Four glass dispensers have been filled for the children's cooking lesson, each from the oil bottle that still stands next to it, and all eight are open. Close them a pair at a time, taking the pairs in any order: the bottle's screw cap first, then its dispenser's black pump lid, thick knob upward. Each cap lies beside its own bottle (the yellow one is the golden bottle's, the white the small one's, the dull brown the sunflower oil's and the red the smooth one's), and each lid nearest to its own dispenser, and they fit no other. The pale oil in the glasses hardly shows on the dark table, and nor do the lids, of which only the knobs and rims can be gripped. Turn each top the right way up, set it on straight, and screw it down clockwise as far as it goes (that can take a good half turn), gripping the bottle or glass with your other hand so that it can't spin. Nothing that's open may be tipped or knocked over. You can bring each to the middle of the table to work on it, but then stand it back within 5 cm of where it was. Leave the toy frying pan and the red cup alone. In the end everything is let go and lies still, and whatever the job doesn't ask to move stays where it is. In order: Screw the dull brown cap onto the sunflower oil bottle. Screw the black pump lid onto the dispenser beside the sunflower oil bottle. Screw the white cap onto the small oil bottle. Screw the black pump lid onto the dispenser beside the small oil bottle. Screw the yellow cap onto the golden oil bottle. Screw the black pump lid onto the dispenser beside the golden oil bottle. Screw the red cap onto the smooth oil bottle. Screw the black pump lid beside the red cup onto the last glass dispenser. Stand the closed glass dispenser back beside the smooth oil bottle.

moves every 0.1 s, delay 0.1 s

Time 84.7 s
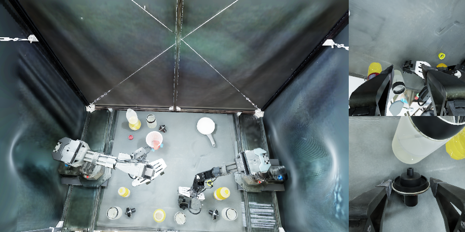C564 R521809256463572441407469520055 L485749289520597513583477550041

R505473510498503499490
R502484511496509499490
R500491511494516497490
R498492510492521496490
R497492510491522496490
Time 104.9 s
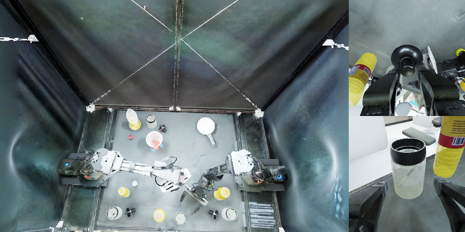C564 R521798249441516421420499560067 L507767280499600501587500549022

R488502479
R486506478
R487507482
R488507485
R491506489
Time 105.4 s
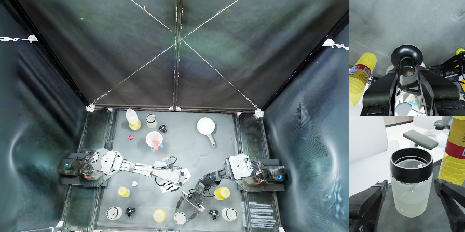C564 R516798241441516420419499559067 L507767280499600501587500549022

R494505493
R497503497
R499503499
R500503500500501500480
R500503500500501500480
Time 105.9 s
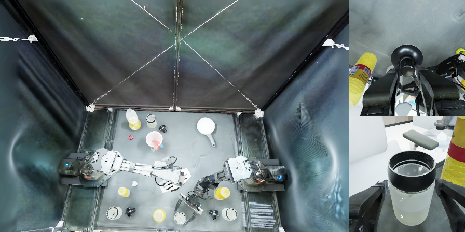C564 R514798239441516421420499560061 L507767280499600501587500549022

R501503500500500500487
R501504500500500499487
R501503500500500500487
R501494500
R501485500
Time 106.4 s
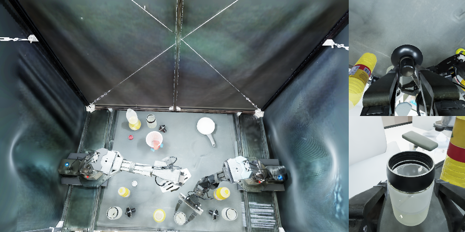C564 R514798238441515421420499560061 L507767280499600501587500549022

R499480511501504499490
R497475520500507500490
R493479534499511501490
R489485544499515502490
R489490545499515502490
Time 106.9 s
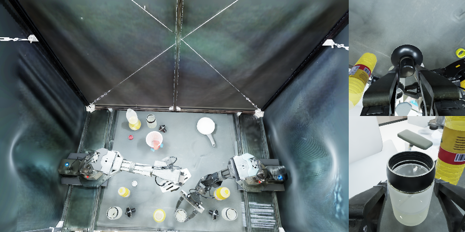C564 R514794244436518426424500565061 L507767280499600501587500549022

R490490545499515502490
R491490544499515503490
R492490543499515503490
R492490544499515503490
R492490545499515503490
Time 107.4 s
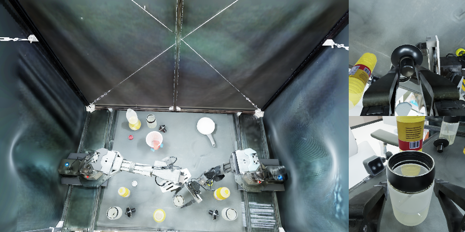C564 R511795261422518441440500580061 L507767280499600501587500549022

R493491539499513502490
R495497527499509502490 L505509496
R497502516499505502490 L508515492
R498506511499503502490 L510519490
R499508510500503501490 L509518488
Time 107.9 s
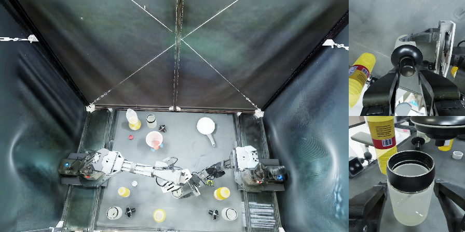C564 R509795272415517451450500587061 L508769279499600501587500549022

R498506509500503501490 L506516490
R498503507 L503515493
R498501505 L502514496
R498501505 L500516497
R499503506 L499516497
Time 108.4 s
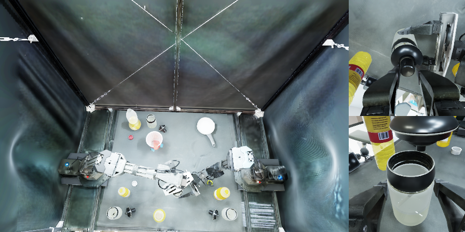C564 R509798273414517452452499588061 L511773277501600501587499549022

R498504505 L499516497
R499505505 L499515497
R499505505 L498512497
R500504505 L498510497
R500504505 L498509497
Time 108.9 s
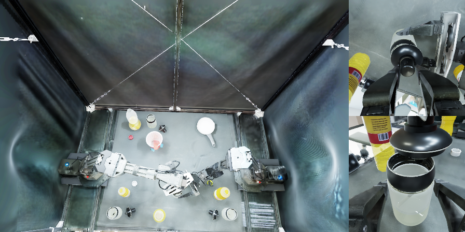C564 R508798273413515452452499588061 L511776277501600501587499549022

R500504505 L498508497
R500504506 L498507497
R500503505 L498508497
R500503505 L498505498
R500504505 L499503499
R500503504
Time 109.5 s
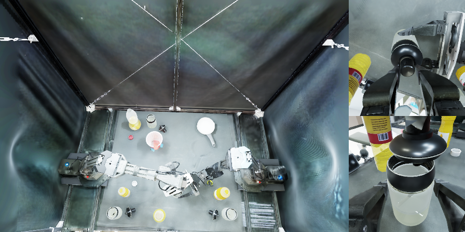C564 R508798273413515452452499588061 L511778276499600501587500549022

R500503504
R500503504
R500503504
R500503504
R500503504
R500503504
R500503504
R500503504 L501503497
R500503504 L501506495
R500503504 L500511495
R500503504 L499512497
R500503504 L500512499
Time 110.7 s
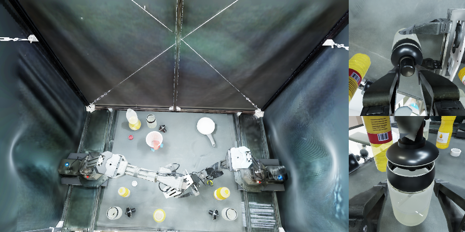C564 R508798273413515452452499588061 L511781275499600501587500549022

R500503504 L500508500
R501503504 L499508500
R500503503 L499511500
R500503503 L499512500
R501503504 L499512500
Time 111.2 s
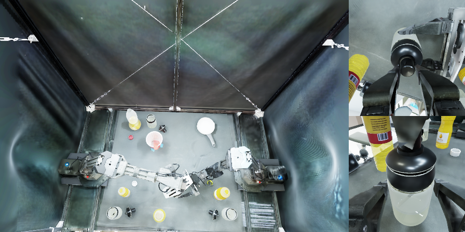C564 R508798273413515452452499588061 L511782275501600501587499549022

R501503504 L499512499
R500503504 L499509500
R501503503 L500506499
R500502504 L500507499500521502490
R501503504 L500507499500542502490
R500503503 L500507499500533501490
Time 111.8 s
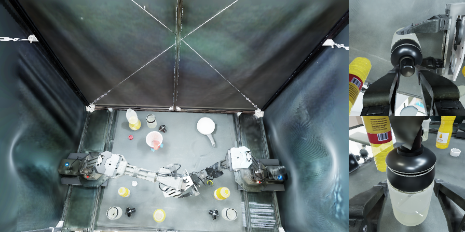C564 R508798273413515452452499588061 L511782275501600501596499527022

R500503503 L500507500500514501490
R500502504 L501507500500504501490
R500502504 L500507500
R500502503 L500507500
R500502503 L500507500
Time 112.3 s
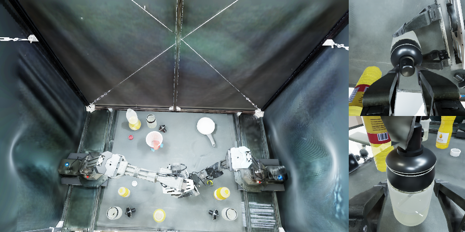C564 R508798273413515452452499588061 L510782275501600501599499515022

R500502503 L501507500
R500503504 L500507500
R501503503 L501507500
R500502504 L500507500
R500503504 L500507500
R500502503 L500507500
R500502503 L500507500
R500502504 L500507500
R500503503 L500507500
R500503503 L500507500500507501490
R501503503 L500508500500514502490
R501503503 L500507500500534501490
R500503504 L499507500500550501490
R500503504 L500508500500558501490
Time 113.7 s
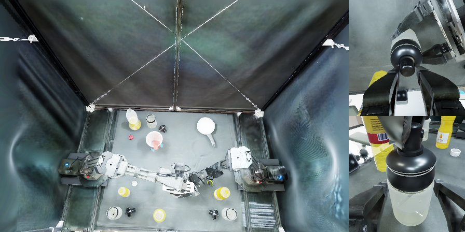C564 R508798273413515452452499588061 L510782275501600501599499486022

R500502503 L500508500500559502490
R501503503 L500507500500559502490
R500503504 L500505500500558501490
R500503503 L501504499500559500490
R501503503 L501504499500559500490
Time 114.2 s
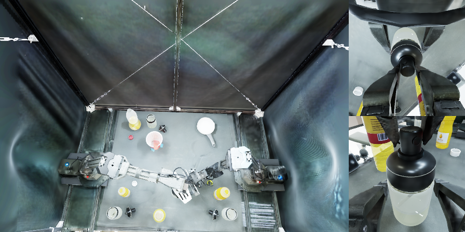C564 R508798273413515452452499588061 L510783277499600499546500411022

R501503503 L501504499500560500490
R500503503 L501504499500560500490
R501503503 L502504498500559500490
R500503503 L502504498500559500490
R501503503 L502504498500559500490
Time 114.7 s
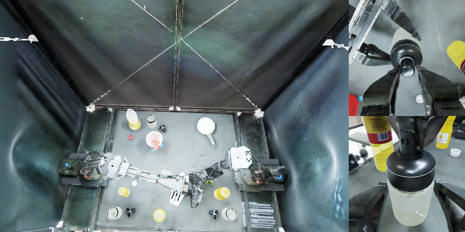C564 R508798273413515452452499588061 L511783277498600500454499411022

R501503503 L502504498499560500490
R501503503 L502504498499560500490
R500503503 L502503498499560500490
R500503503 L501502497499538499490
R501503503 L501502498499517499490
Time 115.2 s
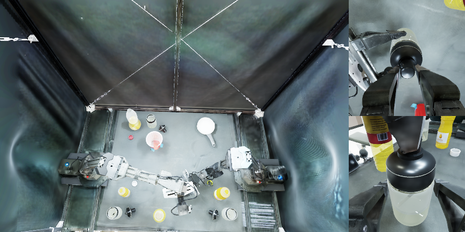C564 R508798274413515453452499588061 L512783277497600501402497481022

R501503503 L501501498499505499490
R500503503 L501501498
R501503503 L501501498
R501503503 L501501498
R500503503 L501502498
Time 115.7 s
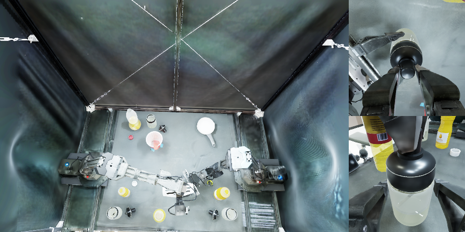C564 R508798274413515453452499588061 L512784277498600501401498489022

R501503503 L501502498
R501503503 L501502498
R500503503 L501501498
R501503503 L501502498
R501503503 L501501498
R501503503 L501501498
R501503503 L500502498
R501503503 L500502498500502500520
R501504503 L501501498500501500520
R500503503 L500501498500501500517
R500503503
R501503503 L501498501
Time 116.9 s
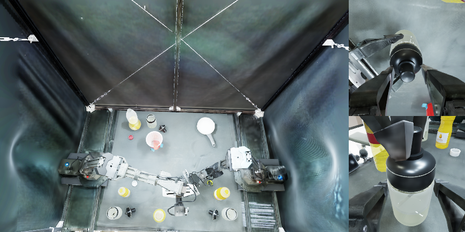C564 R508798274413515453452499588061 L512785276498600501400498491041

R501502503 L501498501
R501503503 L500498501
R501503503 L501492501500499500513
R500503503 L501486501500499500513
R500503503 L502476501499500499507
R501503503 L502471500
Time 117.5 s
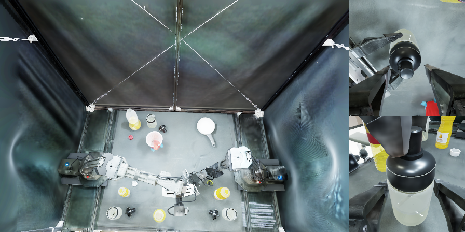C564 R508798274413515453452499588061 L512782276497600501400497491052

R501502503 L502464500
R501503503 L501459501
R500503503 L502466501
R501503503 L502475501
R501503503 L502487501500480500500
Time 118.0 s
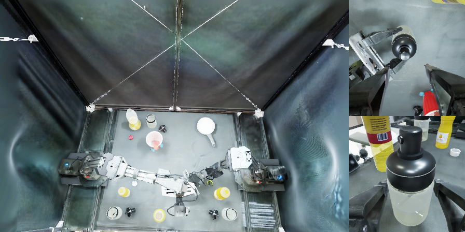C564 R508798274413515453452499588061 L512767276497600500400498492053

R500503503 L501494501500461500500
R500503503 L501498501500451500500
R501503503 L502499502500449500500
R501493503 L502498501500449499500
R501485503 L502498502500448499500
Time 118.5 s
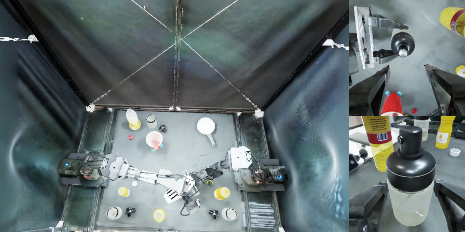C564 R508798274413515453452499588061 L512766276497600500424498435053

R502480493500497500490 L503498503500448499500
R504475481499493502490 L503498504500448499500
R506477465498488503490 L490497507500464500500
R506480455498485503490 L478496510500478500500
R506483453498485504490 L473492510500488499500
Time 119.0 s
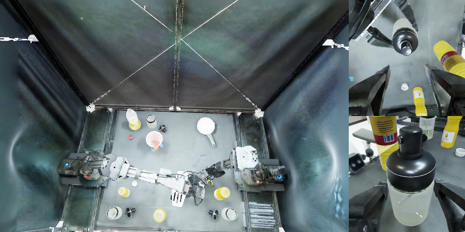C564 R510796270417520448447500585061 L509767276496600499485499401053

R504483455498485505490 L468492511500488497500
R504484456498485504490 L463497511501487498500
R504485455498485504490 L460499511501487498500
R505487455498486503490 L460504510500487499500
R506488456498486503490 L460509509500488499500
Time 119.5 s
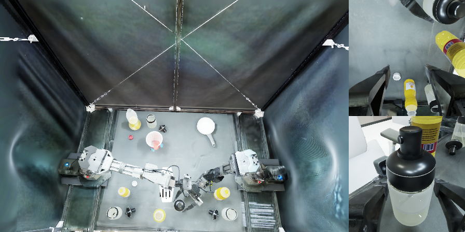C564 R513795251431519431429500571061 L492767280498600499506499400053

R505489457498486503490 L460512509501488499500
R503495468498489503490 L461515508501488499500
R502501477498493503490 L463518507501489499500
R501504484497495502490 L464521507501490500500
R500501488497497503490 L465524508501490500500
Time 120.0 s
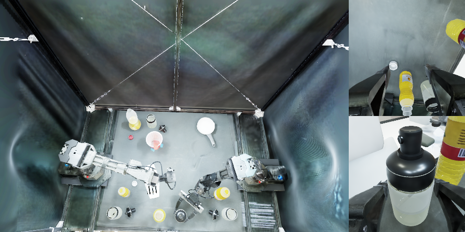C564 R514798241440519423421500562061 L475773284499600499523499403053

R499500490498497503490 L466527507501490500500
R501503492499498502490 L467528507501490500500
R502503493 L468529506501491500500
R503502493 L469531507501491500500
R504503494 L469532507501491501500
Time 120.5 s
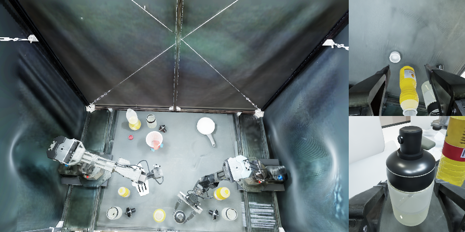C564 R513798240439515422421499561061 L461783286500600499537499407053

R504503494500498500514 L471534507501492501500
R504503494500498500508 L473536506501492501500
R504502494500498500506 L476536505501493501500
R502494493 L483536504501496501500
R502494494 L489537503
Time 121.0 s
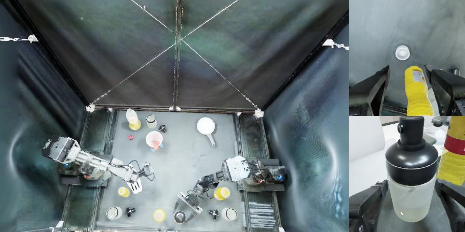C564 R514801240440517422421500561067 L450798288500600498548498412053

R505494500 L494527502
R507493506 L496516502
R513493516 L496508502
R514491522 L496506502
R511492525 L495506502
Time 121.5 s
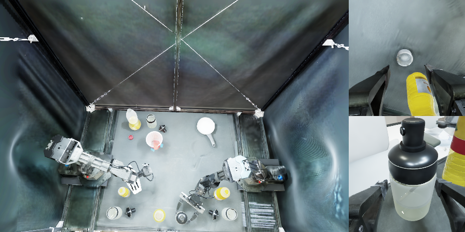C564 R518799242442516420419499559067 L449803288501600498548498412053

R509493521 L496506502
R509495517 L497505501
R508496515 L499503500
R506496513
R505497512
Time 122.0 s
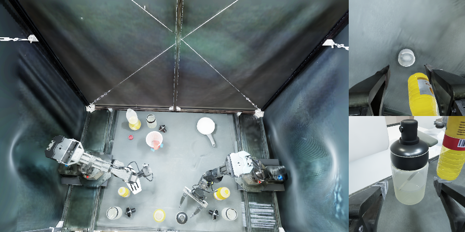C564 R522798247442516420419499559067 L448804288499600499548500412053

R505497512
R504497512
R504498512
R503498509
R501498507
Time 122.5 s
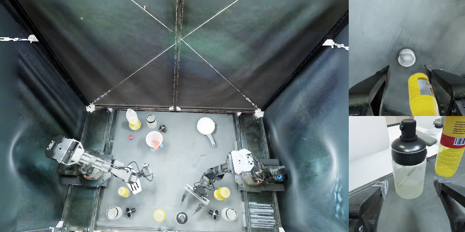C564 R524797250442516420419499559067 L448805288499600499548500412053

R501499505
R500498505
R500498505
R500498505
R500500504
hold
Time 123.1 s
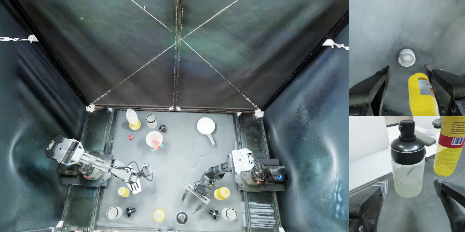C564 R524797251441516420419499559067 L448805288499600499548500412053

hold
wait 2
L500505500
L500510500
L500511500
L500510500
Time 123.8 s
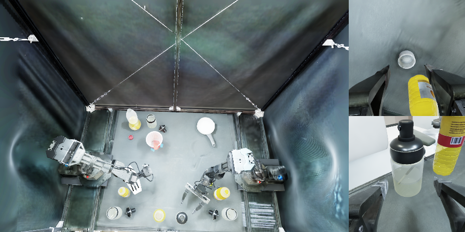C564 R524797252441515421420499560067 L448806288499600499548500412053

L500509500
L500509501
L499509501
L499508500
L499507500
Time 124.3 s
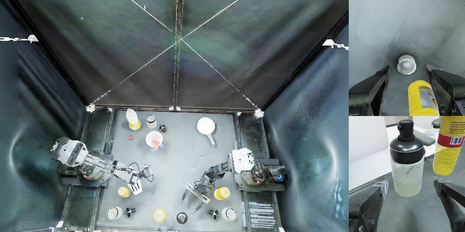C564 R524797252441515421420499560067 L449810288499600499548500412053

L499505501
L499503501
hold
hold
hold
L499500501500500500460
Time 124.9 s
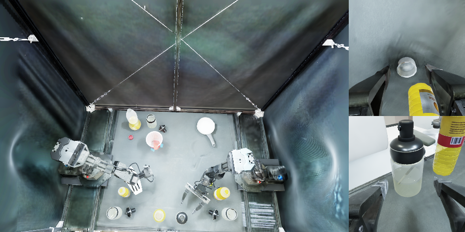C564 R524797252441515421420499559067 L449812288499600499548500412053

L499500501500500500460
L500500500500500500460
L500500501500499500471
L500500500500500500471
L500500500500500500471
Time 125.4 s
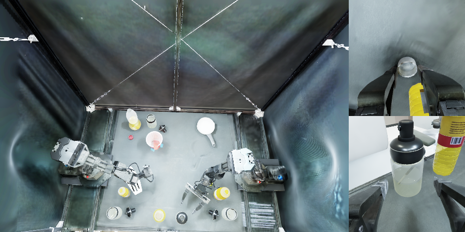C564 R524797252441515421420499559067 L448812288499600499548500412029

L501485500500500498490
L503469501499500497490
L503472500499500497490
R498498506505503502483 L510481501497501491490
R497496512510505505483 L516486502496503485490
R495494518514507508490 L518488504495503481490
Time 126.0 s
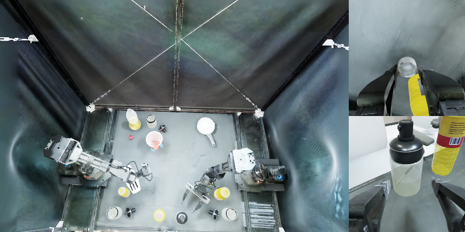C564 R524796252440517422420496560056 L449804289506600498547495412029

R495494522516508509500 L518490505495503480490
R494494524517509509500 L518492506496503480490
R495494525517509509500 L518491506497503480490
R494494525517510509500 L519491506498504480490
R494494524517510509500 L519490506499504480490
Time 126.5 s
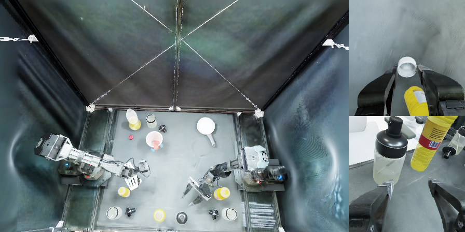C564 R522793261429525435430468564051 L457800291534593490538477411029

R495494524516509509500 L520490507500504479490
R495495523516509509500 L520490507500504479490
R495495523516509509500 L521490508501504480490
R495494524516510508500 L522489508502503480490
R495494523516509508500 L522488509503503480490
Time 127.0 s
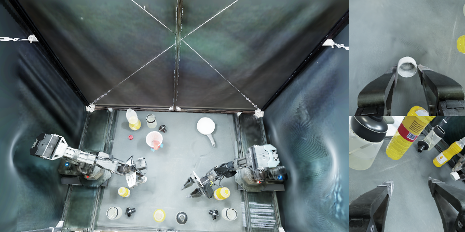C564 R520790272417528452446440559051 L465797293560579487523467408029

R495494522516509508500 L522488508504503480490
R495495521516509509500 L523489509505503480490
R496495520516509509500 L524489510506503480490
R496494519515508509500 L525488510507503480490
R495493519515508509500 L524487510508503481490
